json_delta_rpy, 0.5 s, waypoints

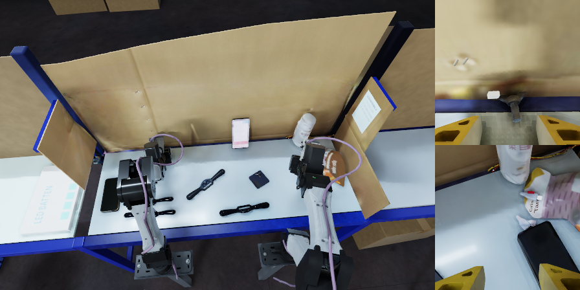R 285 -317 168, 69 -24 -68, -33 -94 0, 37. L 493 258 12, 83 0 -56, 0 -100 0, 38. Camera -158 28 970, 57 -3 -82, -8 -100 -2

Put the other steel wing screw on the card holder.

{"right": {"position": {"x": -7.8, "y": -15.7, "z": 14.5}, "rotation": {"roll": 0.5, "pitch": 2.4, "yaw": -1.3}}, "left": {"position": {"x": 7.6, "y": -2.8, "z": -6.3}, "rotation": {"roll": -0.3, "pitch": -0.6, "yaw": 0.0}, "grip": 0.39}}
